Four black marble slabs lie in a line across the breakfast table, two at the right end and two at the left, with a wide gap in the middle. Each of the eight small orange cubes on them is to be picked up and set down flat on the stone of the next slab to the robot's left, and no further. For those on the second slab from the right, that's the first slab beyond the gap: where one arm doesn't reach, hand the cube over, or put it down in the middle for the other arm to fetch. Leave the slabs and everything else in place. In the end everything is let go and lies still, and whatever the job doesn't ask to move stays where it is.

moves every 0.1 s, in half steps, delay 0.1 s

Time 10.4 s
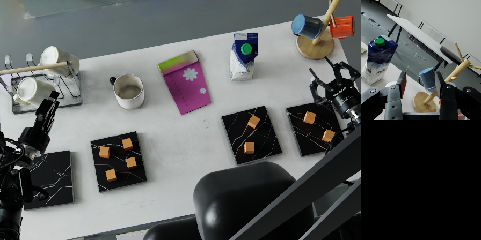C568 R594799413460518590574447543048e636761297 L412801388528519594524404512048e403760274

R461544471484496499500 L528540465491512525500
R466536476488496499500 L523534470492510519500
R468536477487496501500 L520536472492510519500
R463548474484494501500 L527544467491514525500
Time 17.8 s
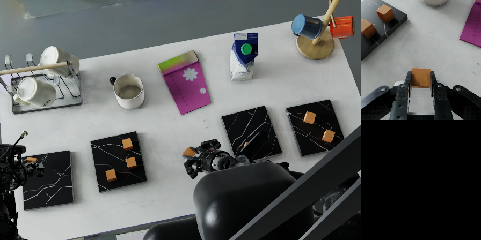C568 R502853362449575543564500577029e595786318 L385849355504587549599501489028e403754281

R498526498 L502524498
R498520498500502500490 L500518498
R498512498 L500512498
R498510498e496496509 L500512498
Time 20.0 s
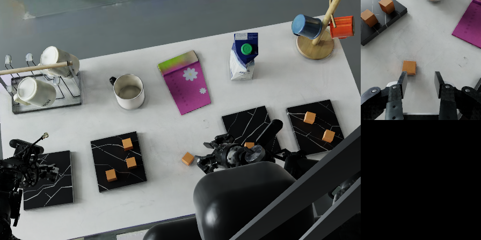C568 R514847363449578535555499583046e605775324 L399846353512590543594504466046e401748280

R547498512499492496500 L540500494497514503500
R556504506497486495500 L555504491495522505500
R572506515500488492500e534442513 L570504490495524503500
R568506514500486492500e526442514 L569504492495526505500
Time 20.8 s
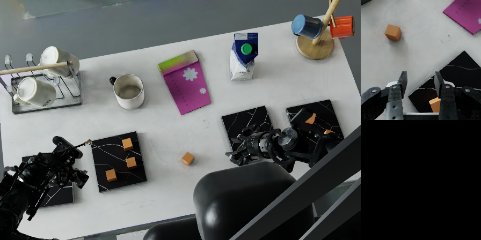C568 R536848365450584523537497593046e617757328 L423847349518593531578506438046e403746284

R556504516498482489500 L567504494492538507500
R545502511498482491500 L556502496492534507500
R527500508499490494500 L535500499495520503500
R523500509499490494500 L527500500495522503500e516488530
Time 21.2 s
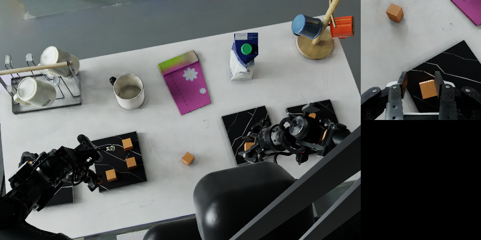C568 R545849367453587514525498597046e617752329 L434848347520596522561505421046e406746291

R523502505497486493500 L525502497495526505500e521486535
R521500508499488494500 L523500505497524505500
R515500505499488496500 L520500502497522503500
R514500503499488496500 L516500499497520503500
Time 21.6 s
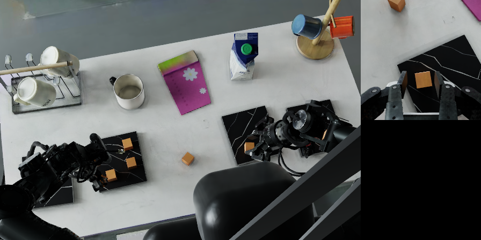C568 R549850367456589509516498599046e616750331 L439849346520597515547503412046e409744296

R515500505499488494500 L516500501497518503500
R509500504499492496500 L512500502497514503500e520482529
R509500504498492498500 L512500501497514503500e524478532
R512500501499490496500 L511498504497518505500
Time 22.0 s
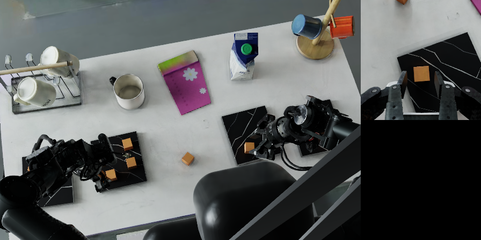C568 R552850367458591504508499600046e615749332 L442850345520598509536502407046e412743300

R513500505499492496500e487482514 L513498505497516503500
R503500503e488486510 L507498504500508502500
R503500505
hold
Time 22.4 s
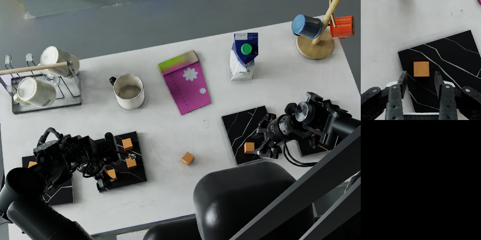C568 R554850368460591502504500600046e613748334 L444849346519598507529501404046e415742304

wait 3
R490520500 L504522501
R482540500 L508542502
R480542496 L510542500
R486532497 L508532500
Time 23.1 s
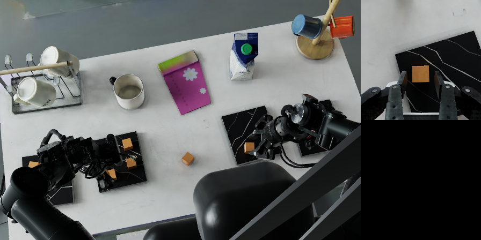C568 R552855368460591502503500600046e610750334 L445854346518598507529501404046e417745305

R492520500502500500468 L504520501500500498467e517504516
R496512499502500500468 L504512501500500498467e515496515
R500506500500500500480e491496506 L499502504502502502479
R500502500500500500487e492494507 L499500504500500502486
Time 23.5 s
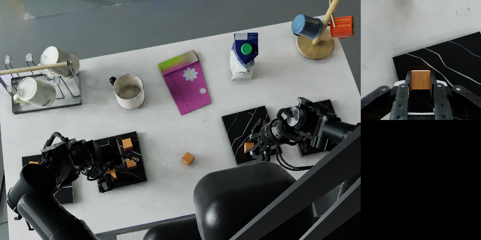C568 R550858368459591502503499600029e608753335 L446858346519598507528501404029e419746307

R502486498500500498487 L500484500500500500486
R502470498500500498487 L500468500500500500486
R494446499 L490446500
R487432495 L484432501
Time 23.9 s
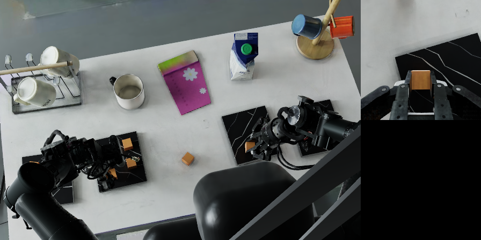C568 R550854367460592502503499600029e609749335 L446853346519598506528501404029e418743307

R488454498 L485454503
R496484499 L491484504e502480500
Le505490505
hold
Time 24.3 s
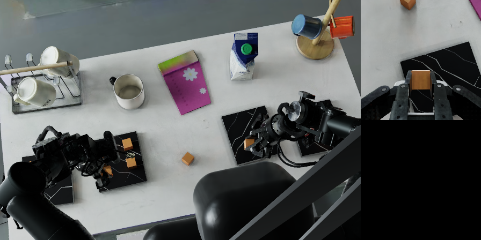C568 R549847367460592502503499600029e611745335 L443846346519598506529501404029e416737305

L503498503
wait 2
R474498486500494500490 L473500492500490500490
R449498473500490500490 L446498486500480500490
R432498463500486502490 L424498482500472500490
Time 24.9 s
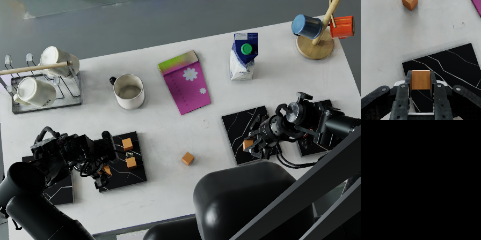C568 R546847365460592501501499600029e610745336 L441846345519598507532501405029e415736304

R432498463500484502490 L422500481500472500490
R432496463500484500490 L423500480500472500490
R432496465500484500490 L426500480500472502490e483488476
R432496465500484502490 L428500481500472502490e486490481
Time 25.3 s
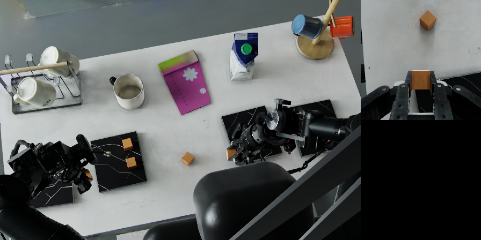C568 R533847358460592497491500600029e603746339 L427846342517598511550501413029e410735298

R434496466502486500490 L431498487502474502490
R434500464502486500490 L437504489502474500490
R431502461500484502490e442500514 L444510484500472500490
R434502464500484500490e438498513 L450510485498472500490
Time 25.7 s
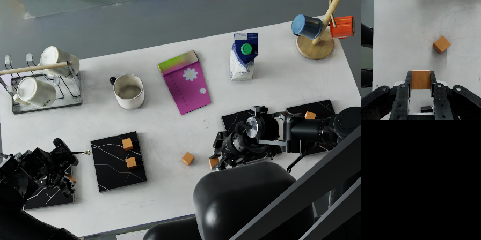C568 R520847350461592493481500598029e594748341 L415846339515598514565501424029e407735294

R441518471502482500490 L457516489500472502490
R448530475500484500490 L465522491500472502490
R458534475498486500490 L473522490500476500490
R477518485500492500490 L483512494500486500490
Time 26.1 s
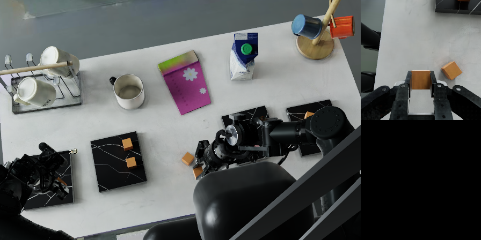C568 R508850344461592488470499595029e583750342 L408850338512598517578501438029e406737292

R491522492500492500490 L491514496498486500490
R495530497500490500490 L492516500500484500490
R495530497500490500490 L495518497500486502490
R497524497500492500490 L497516497500488502490
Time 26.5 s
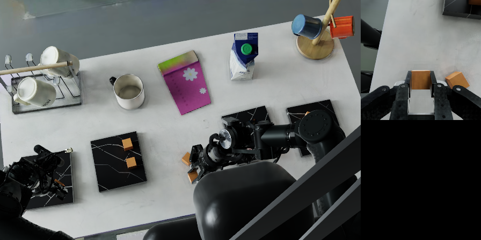C568 R506855343462591486464499593029e578754342 L405853337510598518585501447029e405740291

R498516498 L500510498500492500490
R500514498 L500508498
R500514498500496500490 L498510500
R500516498 L498512500500496500490
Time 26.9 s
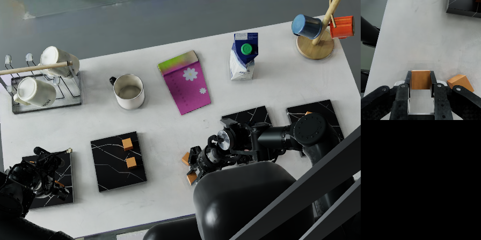C568 R506858342462591485461499592029e576756341 L405855337509598518587501451029e405741291

R500516500 L500510500
R500512498 L500508500
R500508498500498498520 L500506502500498500519
R500506500500498500520e490498500 L500504502500500500519
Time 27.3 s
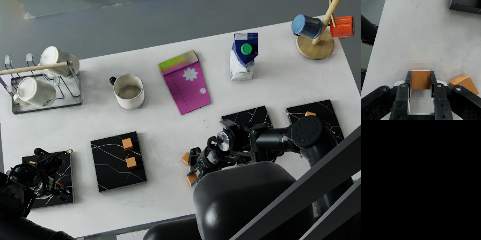C568 R506861342463591484460499592031e575758340 L405857337509598518588501452030e406743292

R500504500500498500514 L498502500500500500514
hold
hold
hold
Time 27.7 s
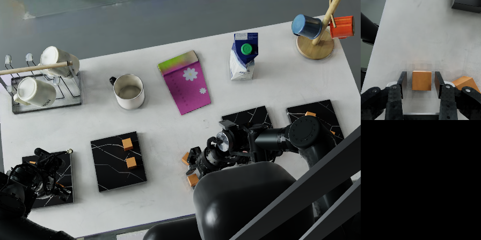C568 R506862342463592484459500591047e574756340 L405857337509598518588501452046e406743292

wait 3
R500478500 L500486500
R500454500 L500470500
R517432508500510500500 L507454504500506500500
R536424514502518498500 L517446508502510500500
R555448520502516498500 L530458514502512498500
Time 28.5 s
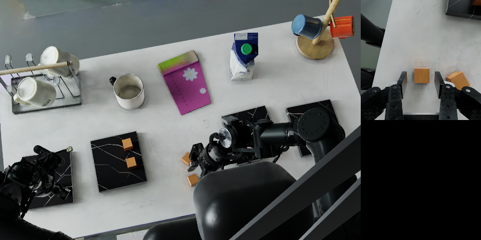C568 R508852343463592486463500593047e579750342 L407851337510598518587501450046e405738290

R563472520500514500500 L537474516502512498500
R571486523500514498500 L542484515500512500500
R544492513500508498500 L527492510500508500500
R544498513500508498500 L530496514502510498500
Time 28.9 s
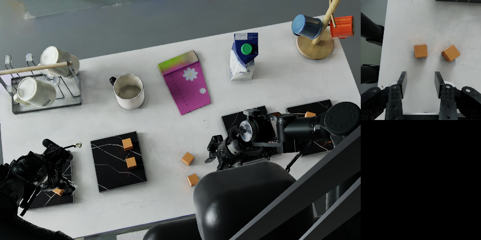C568 R520846347463592490472499596047e591744342 L414846340512598518583500444046e405735291

R558500516500512498500 L540498515502512498500
R573504522500514498500 L551500519500514498500
R545504510500508500500 L534500513500508500500
R545504511500510498500 L532500513500508500500
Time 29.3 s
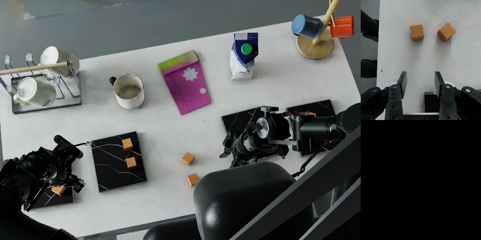C568 R531846351463593493479499598047e599742341 L421846343514597518578500438046e407735294

R558502514500512498500 L540502513500512498500
R574504520500514498500 L550504517502514498500
R545502511500508500500 L534502511502510498500
R545502511500508500500 L534502511500510498500
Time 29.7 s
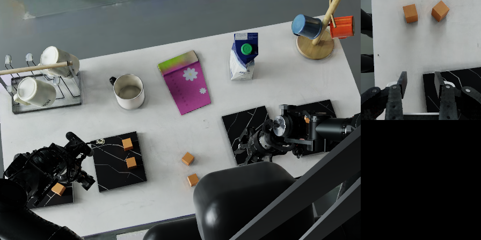C568 R542847354464593497486498599047e607740338 L428846345516597517574500433046e409736297

R558502514500512498500 L540502515500512500500
R576506518499514496500 L549502519502514500500
R545504510498508500500 L530502512502508500500
R546504514500510498500 L529502508500508498500
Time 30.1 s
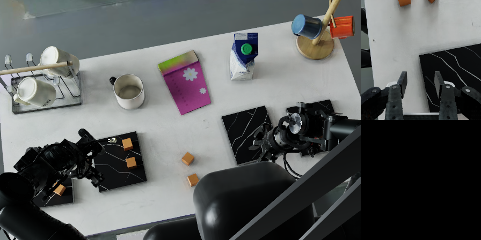C568 R553847357464593499493498600047e613738335 L435847348517597517569500427046e412737300

R560504515500512498500 L534504511500510498500
R575504520500514498500 L544504515500514498500
R547504512500510498500 L530502512500510500500
R547504512500510498500 L524500511502508500500
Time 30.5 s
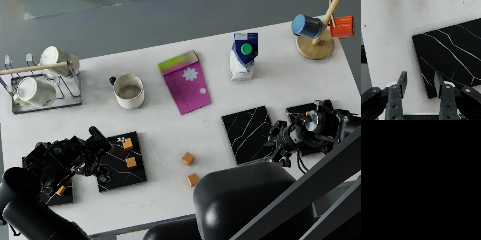C568 R564847361465594503501498600047e617737332 L442848349520597516564499423046e414738303

R560504517500510500500 L526500512502510500500
R575504520500514498500 L532502513502514498500
R549504512500510498500 L523500509500510498500
R547504512498510498500 L517500508500508500500
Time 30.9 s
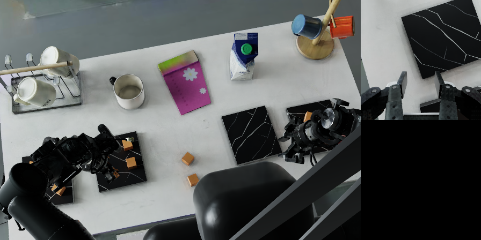C568 R575848364466594506508497600047e621737329 L447848351521597515558500419046e417739306

R560502515500512498500 L518500510502510500500
R575504520501514496500 L525502509502514498500
R547504510498508498500 L517502506500508498500
R547504512500510500500 L513502505500508500500
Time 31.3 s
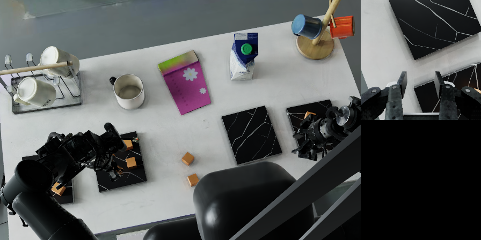C568 R586848368468594508515496599047e623737327 L450848353523596514552500415046e419739308

R558504516500512500500 L513502505502512500500
R575504520501514496500e503500497 L517500506502514498500
R547502512500510498500 L511500504500508500500
R547502512500510498500 L509500504500508500500
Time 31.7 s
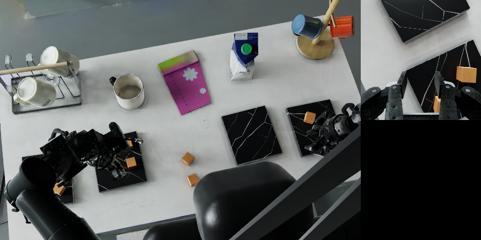C568 R597849371469595511523496597047e624738326 L453848354525596513546500411046e421740309

R554502517500512500500 L511502504500512500500
R560504515500512498500 L511502504502512500500
R535504509500508498500 L509500504502508500500
R525502507500508498500 L508500502500508500500e514494511
